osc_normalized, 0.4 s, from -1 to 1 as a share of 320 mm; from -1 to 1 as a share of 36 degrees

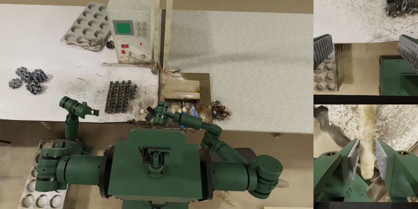R 432 63 18, 24 25 -94, 72 -69 0, 22. L 396 435 104, 29 0 -96, -2 -100 -1, 85. Camera -131 0 1200, 49 1 -87, 4 -100 1

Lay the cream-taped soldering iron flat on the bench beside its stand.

[-0.001, -0.002, -0.016, 0.000, 0.000, 0.000, 0.76, 0.000, 0.000, 0.000, 0.000, 0.000, 0.000, -1.00]
